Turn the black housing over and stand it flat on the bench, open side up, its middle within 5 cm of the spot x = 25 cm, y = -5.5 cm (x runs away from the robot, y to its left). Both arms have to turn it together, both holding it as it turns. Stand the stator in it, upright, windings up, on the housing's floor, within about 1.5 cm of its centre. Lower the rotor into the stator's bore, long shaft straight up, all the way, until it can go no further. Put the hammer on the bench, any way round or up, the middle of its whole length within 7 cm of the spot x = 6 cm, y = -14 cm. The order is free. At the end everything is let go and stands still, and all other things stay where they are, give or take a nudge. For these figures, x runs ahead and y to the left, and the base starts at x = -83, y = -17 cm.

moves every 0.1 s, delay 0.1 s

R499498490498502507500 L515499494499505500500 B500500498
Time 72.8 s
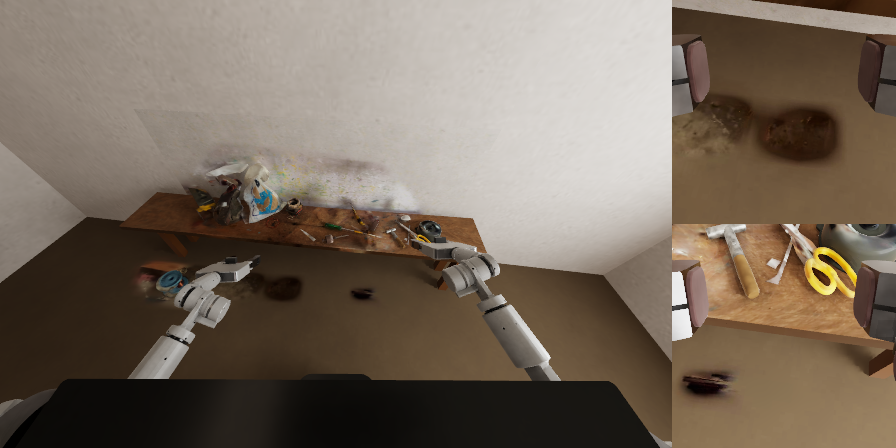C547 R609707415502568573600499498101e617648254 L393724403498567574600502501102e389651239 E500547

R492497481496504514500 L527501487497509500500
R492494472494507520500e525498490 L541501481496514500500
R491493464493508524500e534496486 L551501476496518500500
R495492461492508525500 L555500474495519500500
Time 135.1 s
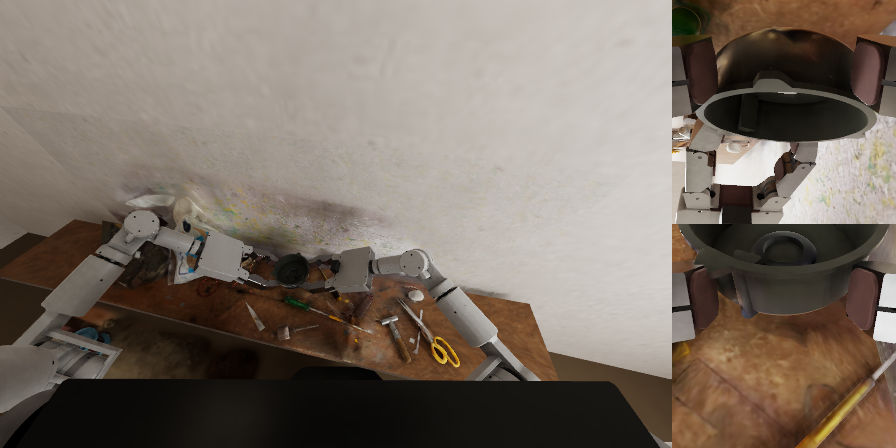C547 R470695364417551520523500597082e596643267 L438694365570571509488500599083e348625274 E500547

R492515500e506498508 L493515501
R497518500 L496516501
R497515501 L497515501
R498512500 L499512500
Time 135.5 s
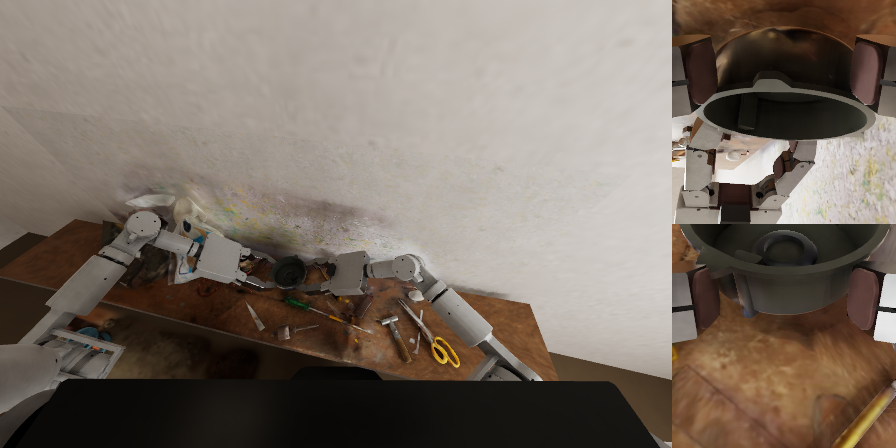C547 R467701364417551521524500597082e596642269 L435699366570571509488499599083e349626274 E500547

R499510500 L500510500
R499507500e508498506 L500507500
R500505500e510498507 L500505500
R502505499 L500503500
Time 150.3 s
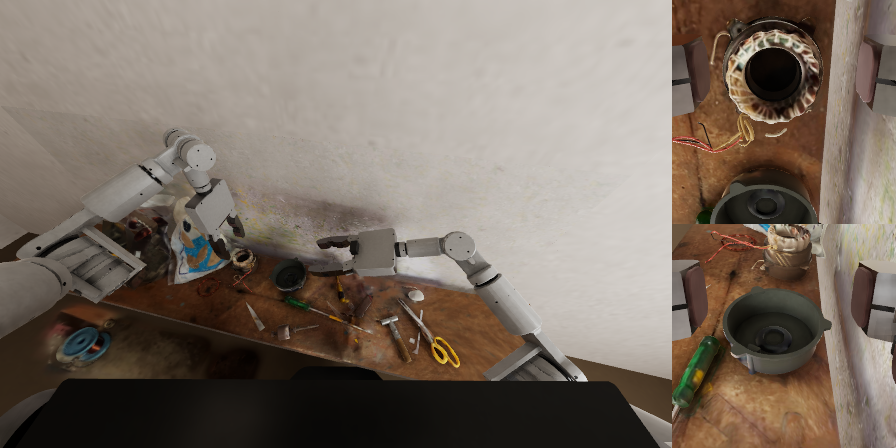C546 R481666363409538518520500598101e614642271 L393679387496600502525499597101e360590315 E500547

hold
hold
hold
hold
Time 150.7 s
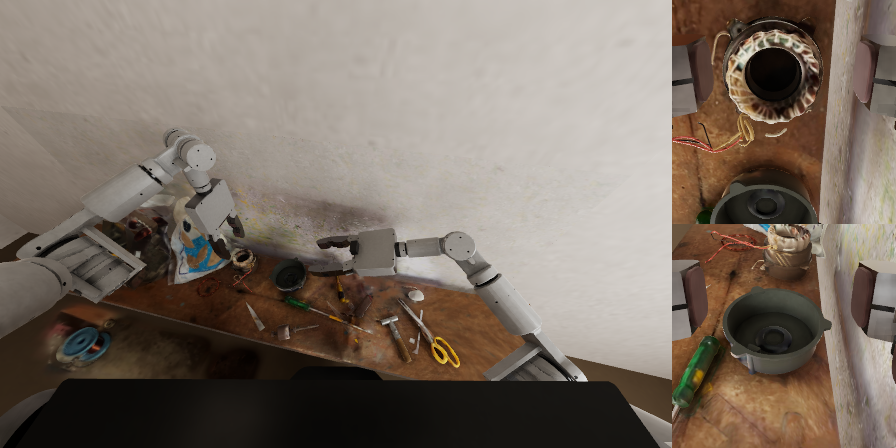C546 R481666363409538518520500598101e614642271 L393679387496600502525499597101e360590315 E500547

hold
hold
hold
hold
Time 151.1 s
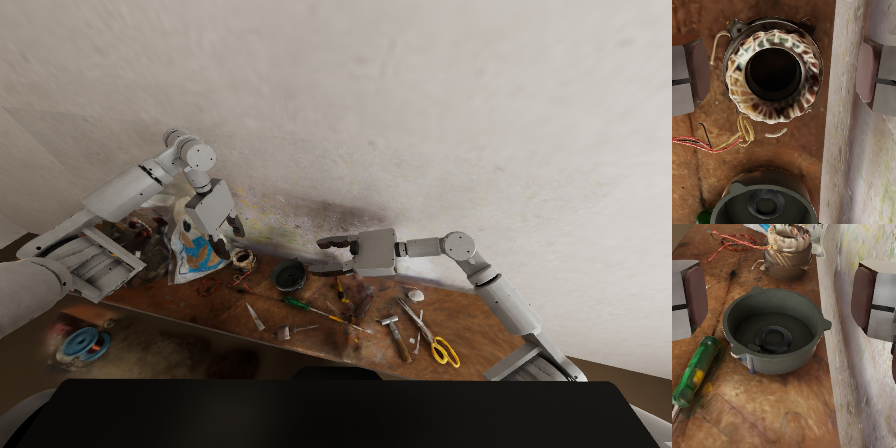C546 R481666363409538518520500598101e614642271 L393679387496600502525499597102e360590315 E500547

hold
hold
hold
hold
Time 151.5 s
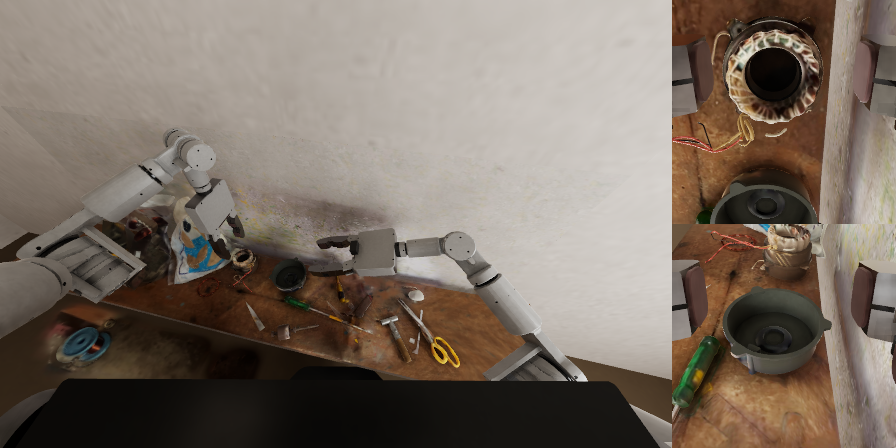C546 R481666363409538518520500598101e614642271 L393679387496600502525499597101e360590315 E500547

hold
hold
hold
hold
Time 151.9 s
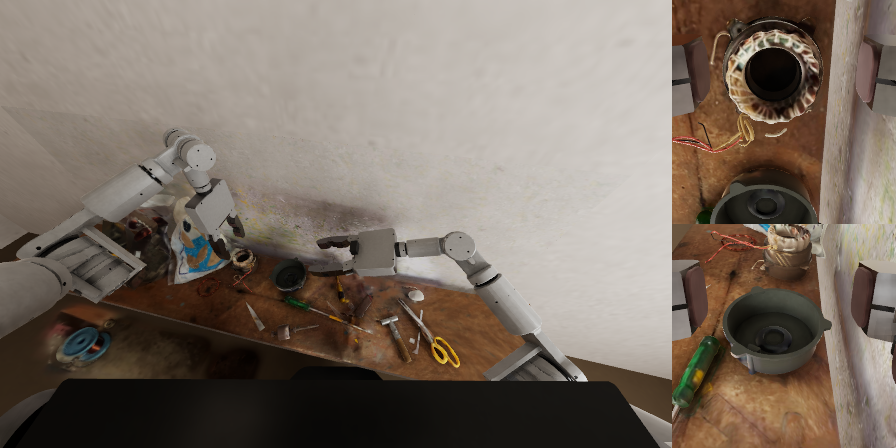C546 R481666363409538518520500598101e614642271 L393679387496600502525499597101e360590315 E500547

hold
hold
hold
hold
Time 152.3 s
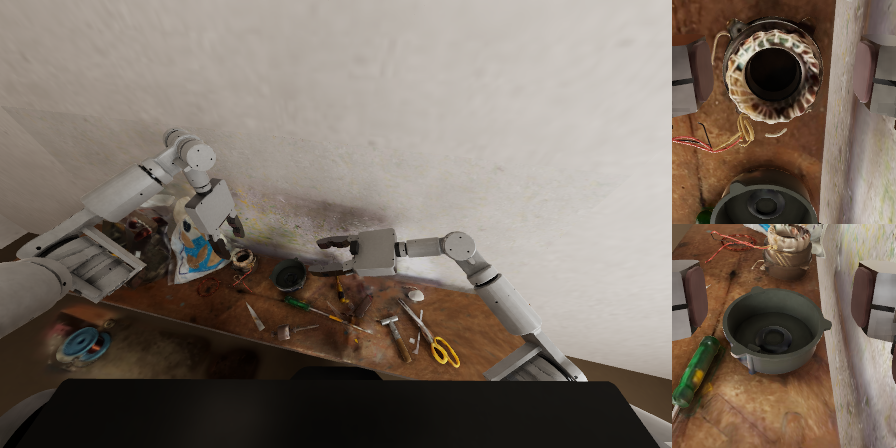C546 R481666363409538518520500598101e614642271 L393679387496600502525499597100e360590315 E500547

hold
hold
hold
hold
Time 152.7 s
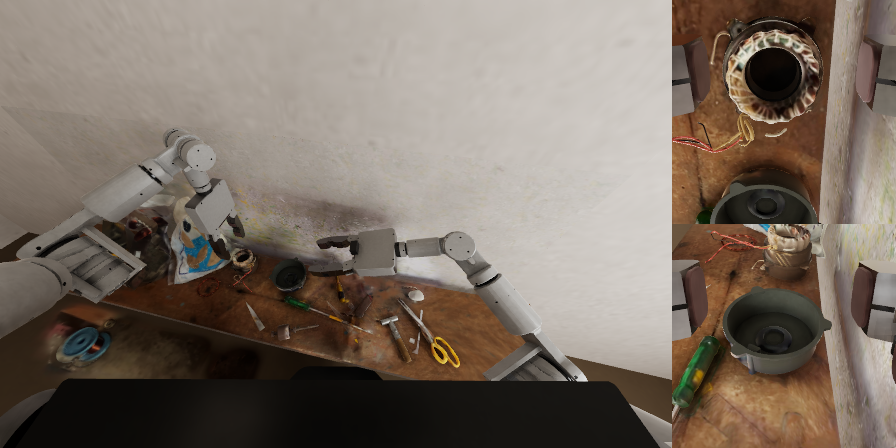C546 R481666363409538518520500598101e614642271 L393679387496600502525499597101e360590315 E500547

hold
hold
hold
hold
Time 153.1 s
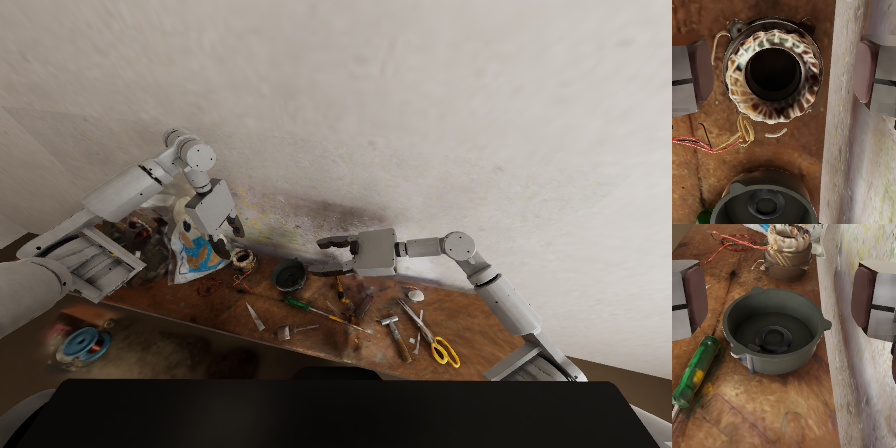C546 R481666363409538518520500598101e614642271 L393679387496600502525499597101e360590315 E500547

hold
hold
hold
hold
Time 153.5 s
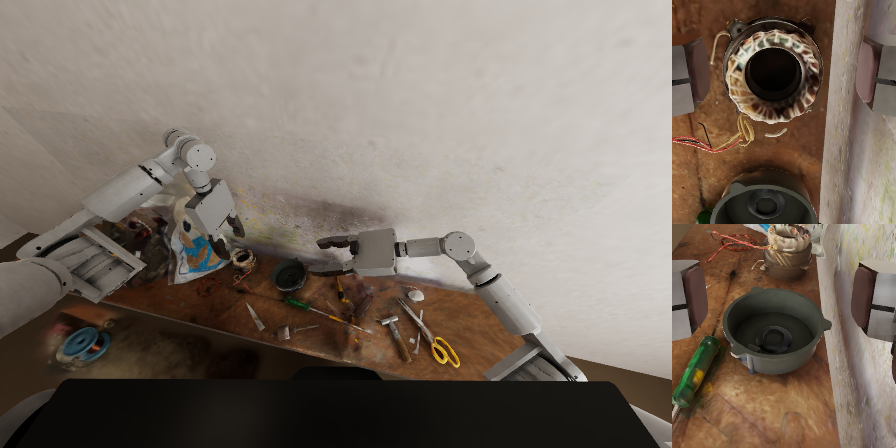C546 R481666363409538518520500598101e614642271 L393679387496600502525499597101e360590315 E500547

hold
hold
hold
hold
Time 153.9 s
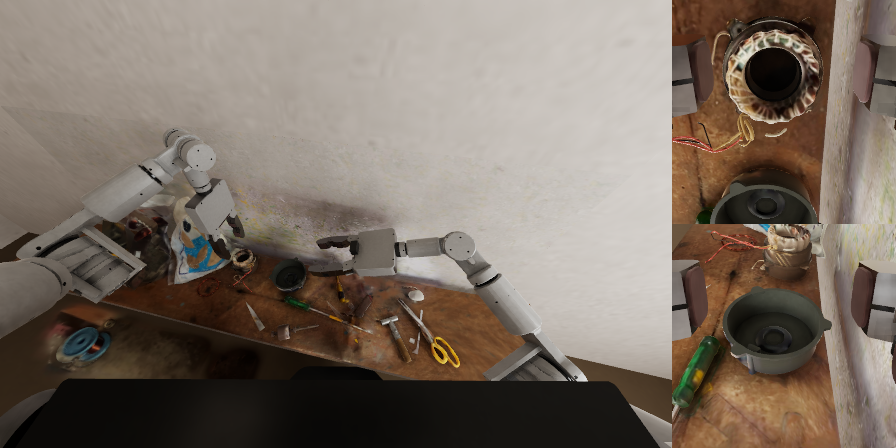C546 R481666363409538518520500598101e614642271 L393679387496600502525499597101e360590315 E500547

hold
hold
hold
hold
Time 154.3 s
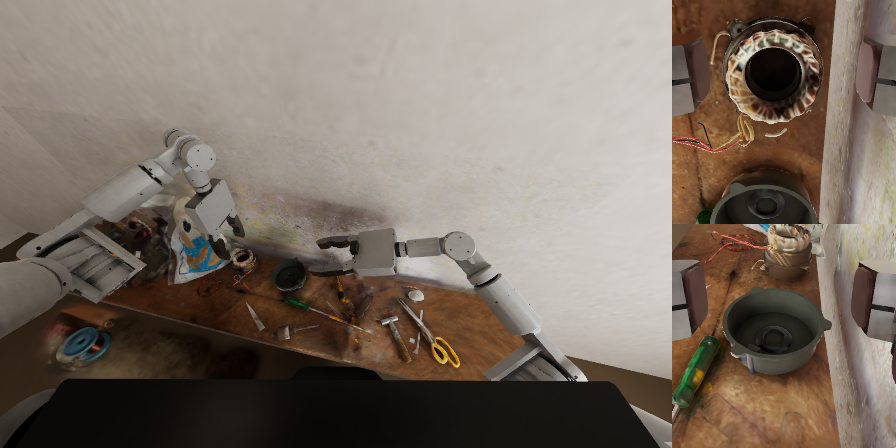C546 R481666363409538518520500598101e614642271 L393679387496600502525499597101e360590315 E500547

hold
hold
hold
hold
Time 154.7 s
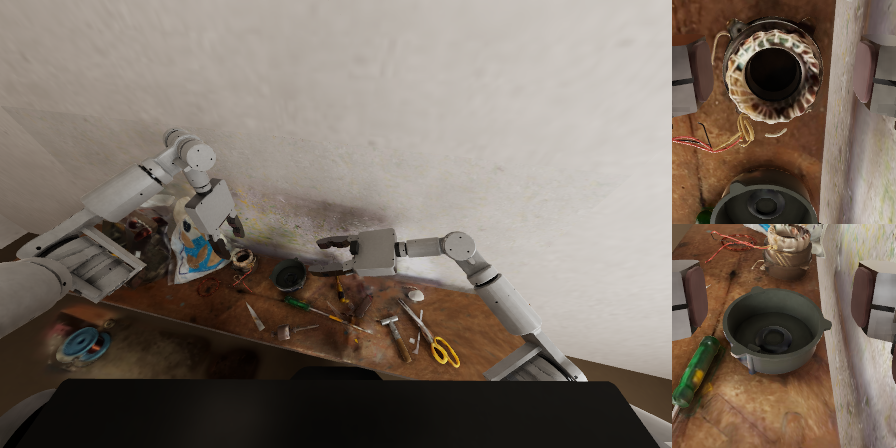C546 R481666363409538518520500598101e614642271 L393679387496600502525499597101e360591315 E500547

L504505497
L508511494
L513519491
L515523490
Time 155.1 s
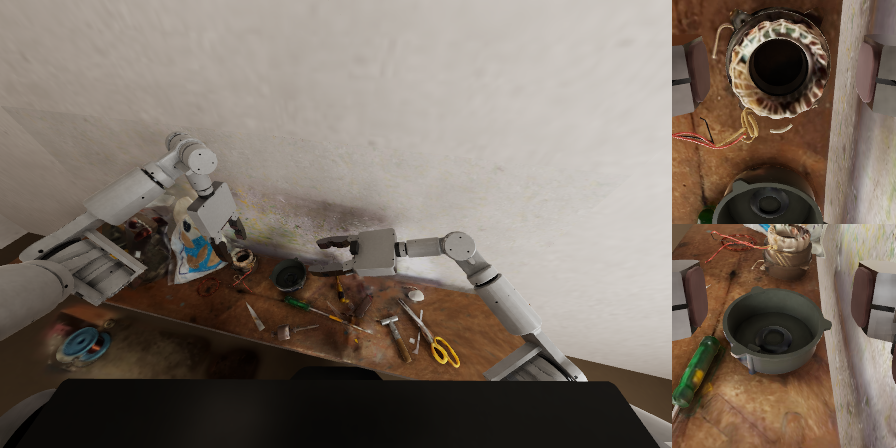C546 R481666363409538518520500598101e614642271 L395682385497600501524499597101e360593314 E500547

L510523493
L504521496
L501519498
L500518499
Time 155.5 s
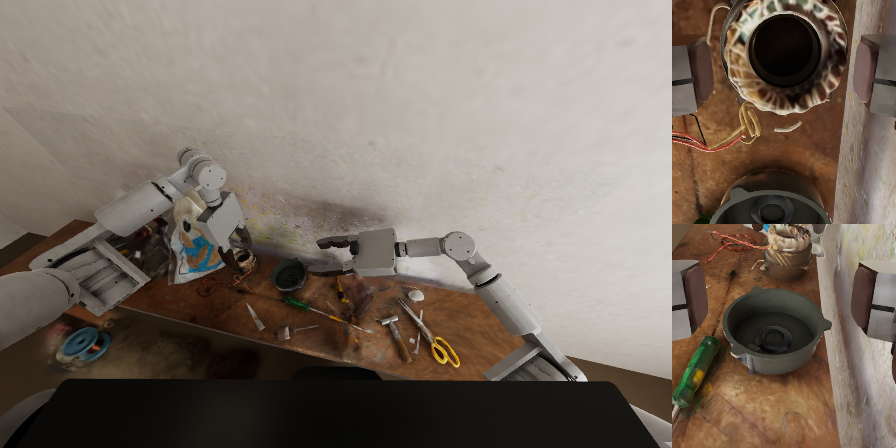C546 R481666363409538518520500598101e614642271 L399690383497600502525499597101e361598312 E500547

L500512499500499500460
L500506499500500500460
L500503499500500500485
hold
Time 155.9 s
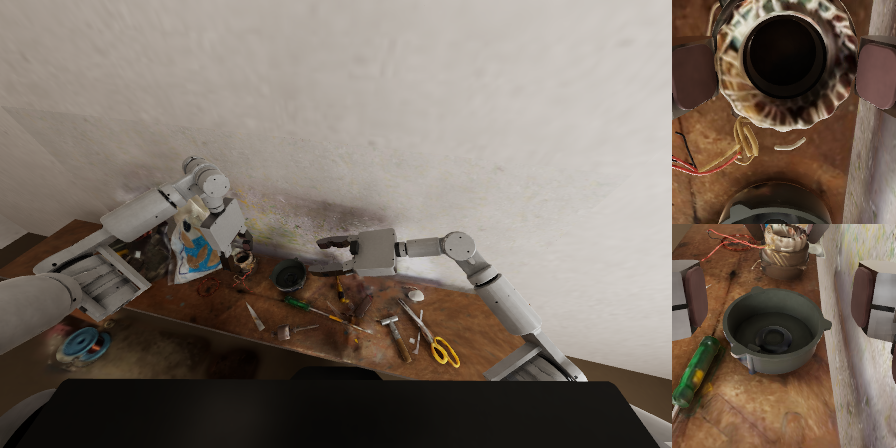C546 R481666363409538518520500598101e614642271 L399695381497600501524500597068e361600311 E500547

hold
hold
L500493500
L500486500
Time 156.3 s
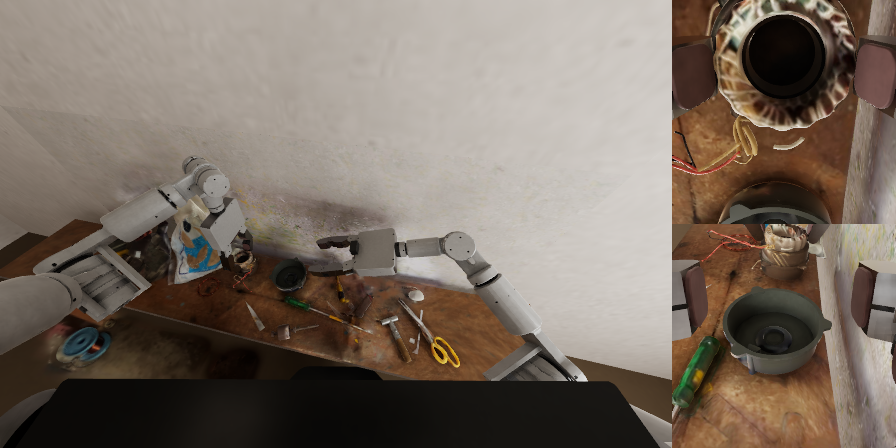C546 R481666363409538518520500598101e614642271 L399695381497600501525500597069e361600312 E500547

L500476501
L501468502
L501472502e504493505
L500478502e504496503
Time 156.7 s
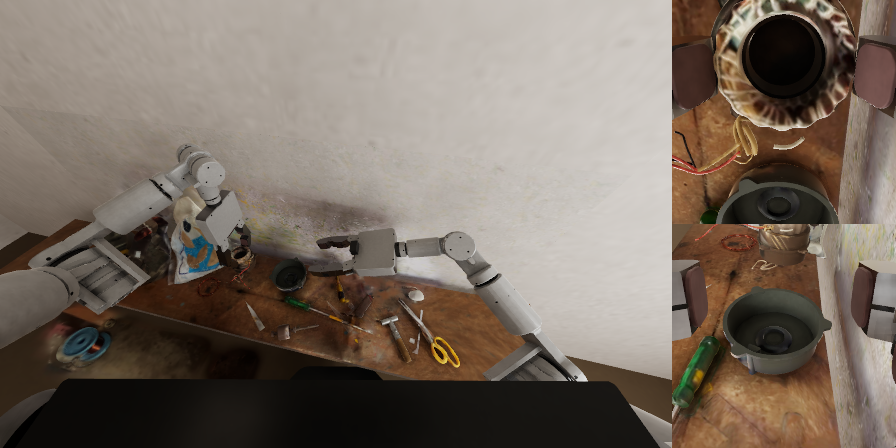C546 R481666363409538518520500598101e614642271 L399687381496600500525501597069e361596313 E500547

L501488501
L501494501
L501498500
hold
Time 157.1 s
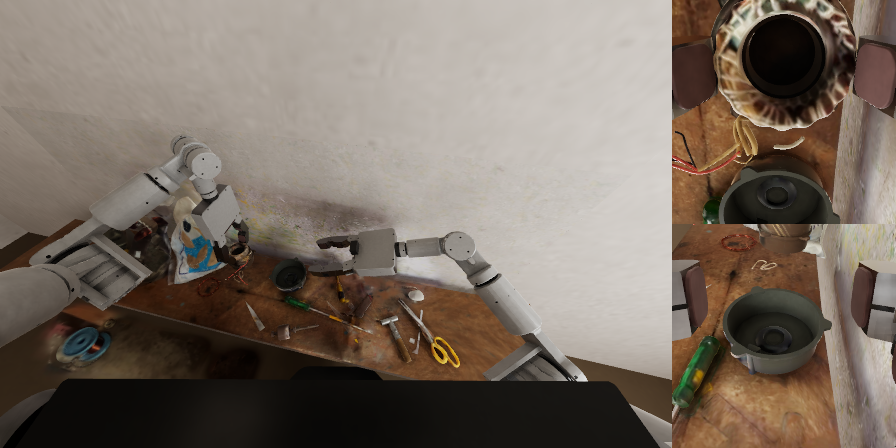C546 R481666363409538518520500598101e614642271 L399681381496600501524500597069e362595314 E500547

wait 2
L511497497
L523495494501500502500
L536493490501500503500
L545492487501500503500
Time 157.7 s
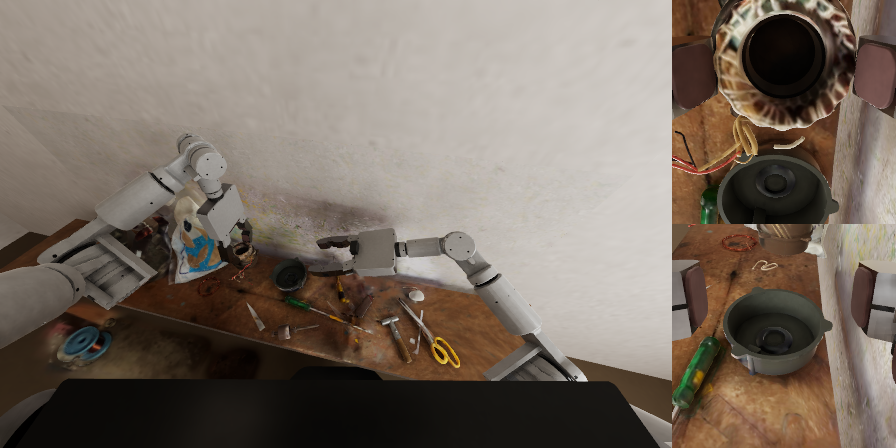C546 R481666363409538518520500598101e614642271 L405679380495600501523500597069e366596315 E500547

L550492487
L551493487
L551496487e541508505
L551499487500500499500e542510502
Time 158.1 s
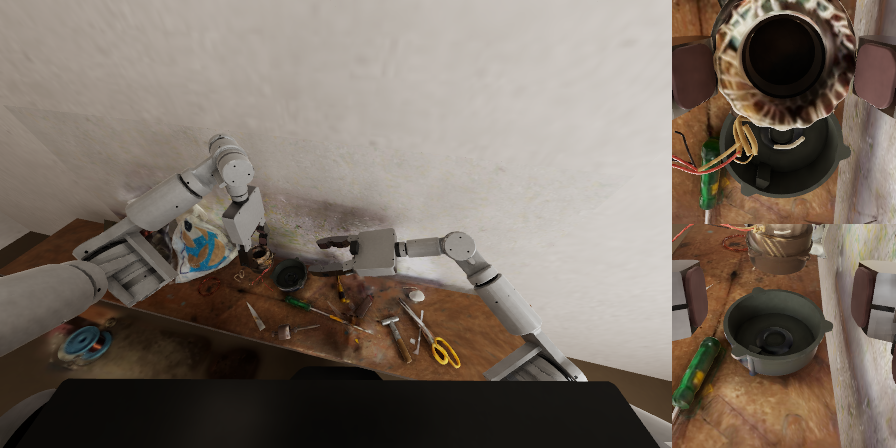C546 R481666363409538518520500598101e614642271 L425676374492600502523500597069e379597318 E500547

L551502486499499497500
L548503487499500497500
L535508490
L523513494499500498500
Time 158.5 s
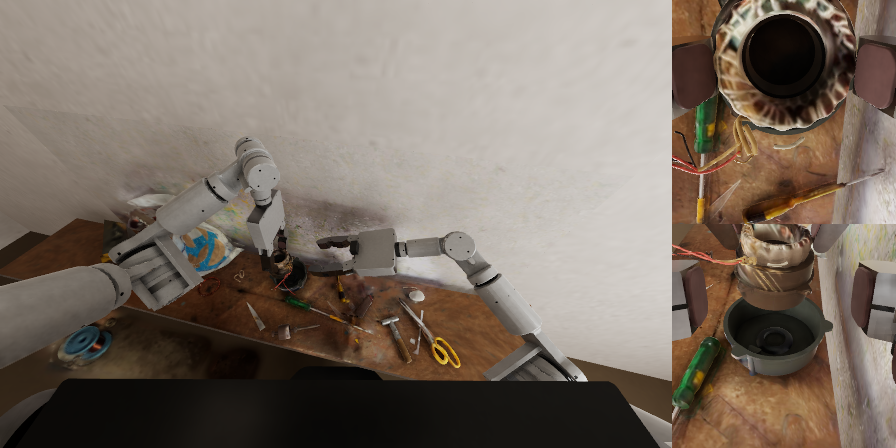C546 R481666363409538518520500598101e614642271 L445677369496600501523500597069e392600319 E500547

L510519497e509515493
L502522498e506517492
L501523498
L500524499
